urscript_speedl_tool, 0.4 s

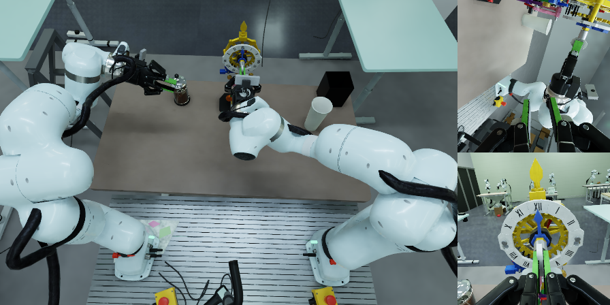R 59 714 680, 0 0 100, 100 3 0, 8. L -197 735 633, 93 34 -10, 36 -89 29, 29. Camera 1050, 1 90 44, 100 -1 0

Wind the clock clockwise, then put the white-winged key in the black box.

speedl(in_tool([-0.001, 0.000, 0.000, 0.00, 0.00, 0.00]), a=5) # right
rq_move(255) # right
speedl(in_tool([0.000, 0.000, 0.000, 0.00, 0.00, 0.00]), a=5) # left
rq_move(170) # left
